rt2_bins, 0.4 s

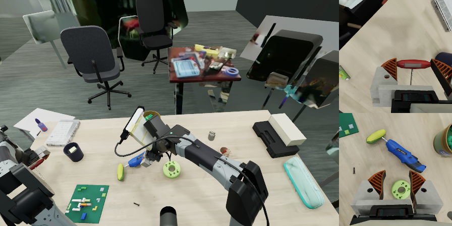R 330 68 177, 30 43 -85, 91 -40 12, 60. L 335 600 118, 26 19 -95, 72 -69 7, 84. Camera -69 -7 831, 70 -3 -71, -6 -100 -1

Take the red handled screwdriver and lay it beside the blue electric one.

0 130 145 124 145 115 126 115 139 85 142 129 124 136 153
